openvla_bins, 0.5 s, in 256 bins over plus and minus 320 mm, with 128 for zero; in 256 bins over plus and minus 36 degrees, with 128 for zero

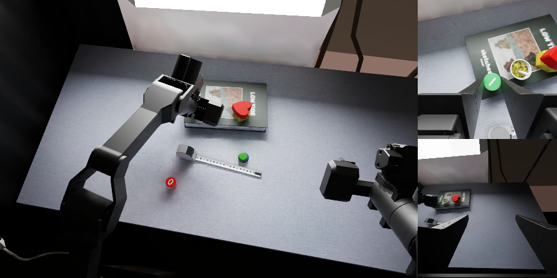R 284 50 488, 11 -39 91, 99 14 -6, 86. L -43 -93 787, 18 -6 98, 93 33 -15, 23. Camera 745, 0 -43 -90

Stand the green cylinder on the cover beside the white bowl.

128 128 128 128 128 128 255 128 128 131 128 128 128 35
